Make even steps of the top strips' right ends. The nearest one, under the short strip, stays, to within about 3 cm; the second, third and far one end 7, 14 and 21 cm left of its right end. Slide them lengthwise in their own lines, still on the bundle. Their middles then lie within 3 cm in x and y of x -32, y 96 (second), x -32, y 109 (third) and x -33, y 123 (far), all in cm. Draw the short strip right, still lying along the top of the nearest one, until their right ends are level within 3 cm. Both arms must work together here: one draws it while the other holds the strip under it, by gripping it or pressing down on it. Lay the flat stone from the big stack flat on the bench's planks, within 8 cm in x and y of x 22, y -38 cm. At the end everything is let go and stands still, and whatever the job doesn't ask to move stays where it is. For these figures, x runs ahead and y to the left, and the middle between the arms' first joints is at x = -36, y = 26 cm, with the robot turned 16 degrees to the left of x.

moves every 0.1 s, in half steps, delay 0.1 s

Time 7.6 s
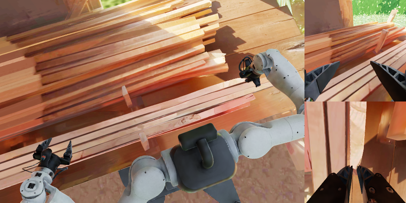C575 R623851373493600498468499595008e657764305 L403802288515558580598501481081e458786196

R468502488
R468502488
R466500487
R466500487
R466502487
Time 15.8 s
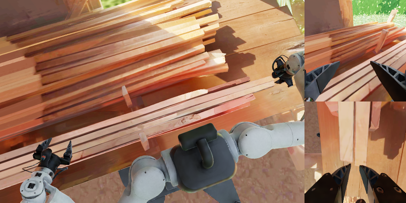C575 R661850372494600498468500595022e659768296 L403802288515558580598501481081e458786196

R468500488
R468500488
R473502491
R470502489
R466502487
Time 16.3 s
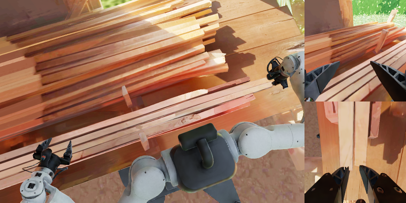C575 R656850370494600498468500595022e660769294 L403802288515558580598501481081e458786196

R464502486e502492492
R464502486e501492494
R465504484
R463502485
R464502486
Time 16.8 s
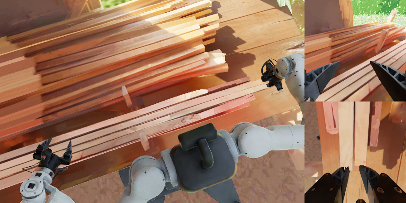C575 R649850367494600498468500595022e660768292 L403802288515558580598501481081e458786196

R470502489
R470502489
R466502487
R463502485
R463502484
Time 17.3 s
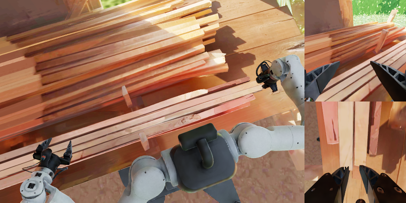C575 R642849365494600499468499595022e660768291 L403802288515558580598501481081e458786196

R463502484
R465504484
R463504485
R469504486
R467502485
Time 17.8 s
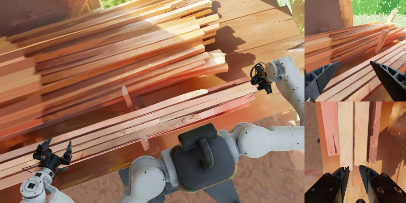C575 R635849363494600499468499595022e660769290 L403802288515558580598501481081e458786196

R467502485
R461502484
R463502485
R463504485
R463504485
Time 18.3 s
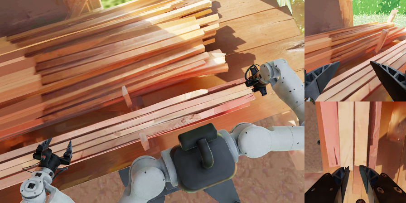C575 R629849361494600499469499595022e660769290 L403802288515558580598501481081e458786196

R462502483
R467502485
R469502486
R465502484
R462502483
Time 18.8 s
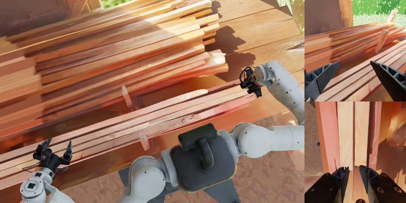C575 R623850359494600499469499595022e660768291 L403802288515558580598501481081e458786196

R462502483
R463502485
R463502485
R462502483
R467502485
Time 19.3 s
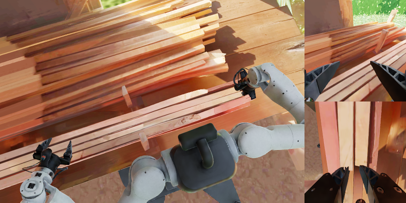C575 R615850357494600499469499595022e660768293 L403802288515558580598501481081e458786196

R472502485
R475500487
R488500496
R504502505
R503502515
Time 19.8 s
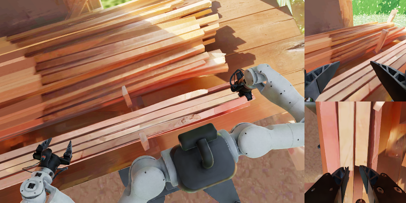C575 R612850355493600498468500595022e660767295 L403802288515558580598501481081e458786196

R496500525
R489498530
R492498525
R486500513
R479500505
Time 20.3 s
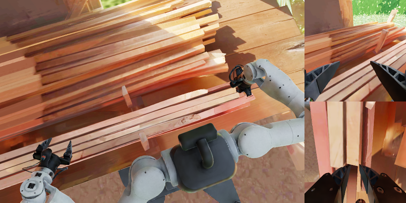C575 R611850361493600498468500595022e659765300 L403802288515558580598501481081e458786196

R474500498
R468500493
R464500486
R466500487
R467500485
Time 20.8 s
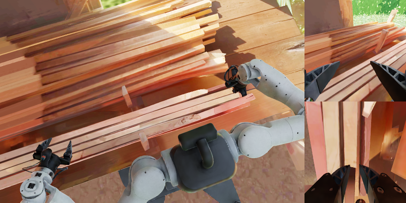C575 R605850360493600498468499595022e658764304 L403802288515558580598501481081e458786196

R474500489
R475500487
R471502487
R467502485
R468502484
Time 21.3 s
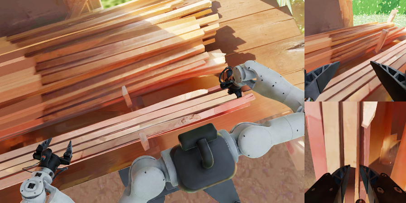C575 R599850358493600499469499595022e657763307 L403802288515558580598501481081e458786196

R468500484
R475500487
R479500489
R479502489
R491476491
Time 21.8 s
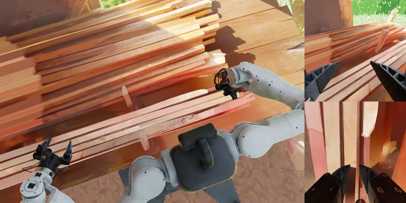C575 R593850356493600499468499595022e656762310 L403802288515558580598501481081e458786196

R505452496
R524436506
R539436502
R526462502
R505488503
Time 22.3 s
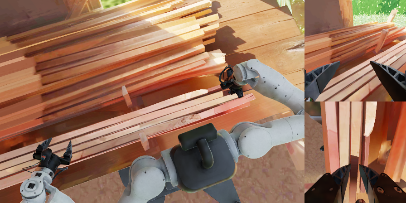C575 R598838355494600497467501594022e658764304 L403802288515558580598501481081e458786196

hold
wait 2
R502500501499500502500e502502496
R511502501497500505500e504504488
R521506502493500510500e505508478
R535510502491502513500e507512470
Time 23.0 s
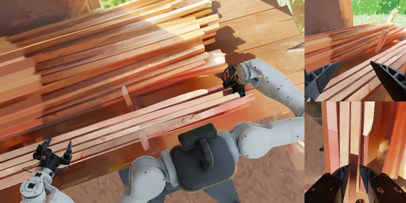C575 R599837356490599496466500594022e658765301 L403802288515558580598501481081e458786196

R546510503491502518500e508512459
R558510501492502520500e508512450
R567512496494504521500e508512446
R573510493497506523500e506512440
R580508489499506524500e504510439
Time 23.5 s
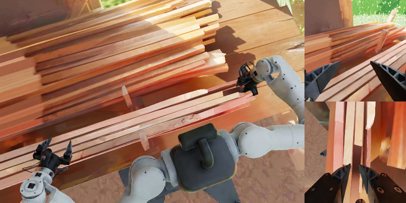C575 R611839356472596490465499594022e660768291 L403802288515558580598501481081e458786196

R583506487502508523500e502506443
R582504486506508519500e499502445
R575502480506508514500e499502450
R564500481507508513500e497500458
R550500485506506510500e498500470
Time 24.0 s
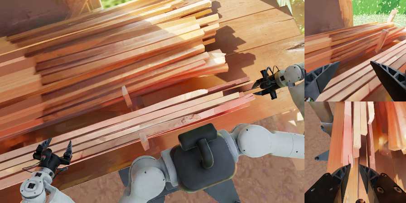C575 R630839353455589496469489594022e660769278 L403802288515558580598501481081e458786196

R532502490504504506500e497500483
R514500494e499500493
R505500498
hold
hold
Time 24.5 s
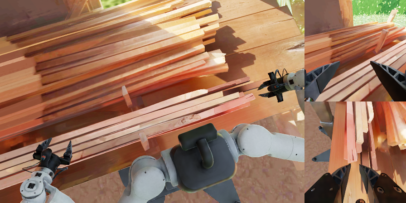C575 R636839352452588499471485595022e660769275 L403802288515558580598501481081e457785196

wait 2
L498504499499502502500e498498499
L491514495495504509500e496492500
L480528490488510519500e490486502
L472540485484516528500e483478503
L467548481480522530500e480472503
L464558475476526535500e478470504
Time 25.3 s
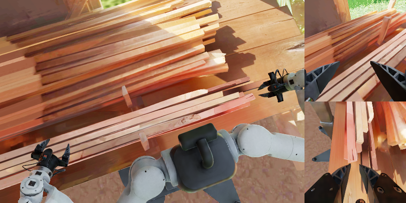C575 R636839352452588499471485595022e660769275 L399808286512567574595515471081e455782197

L465562468473532536500e477468506
L464564461470538536500e475466510
L464564457467542533500e473466513
L468560452467544530500e472468515
L472556450467544526500e475470514
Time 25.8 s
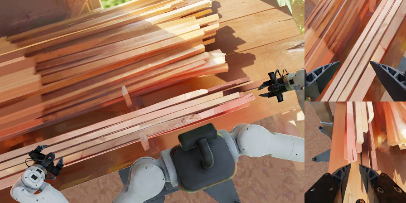C575 R636839352452588499471485595022e660769275 L389823277507586551570532436081e449774199

L475552451467542521500e477474515
L479544453471540517500e478478516
L484534460477534511500e485482512
L488524467481524506500e488488510
L492514480488514505500e492492507
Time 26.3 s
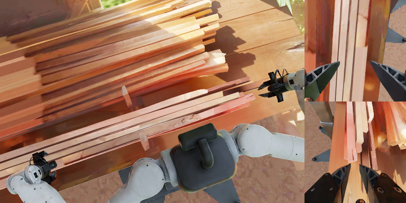C575 R636839352452588499471485595022e660769275 L383834265505596526537522410081e444769202

L497508492495504502500e497496501
hold
hold
hold
hold
R495508497493498505530 L501506498495500497473
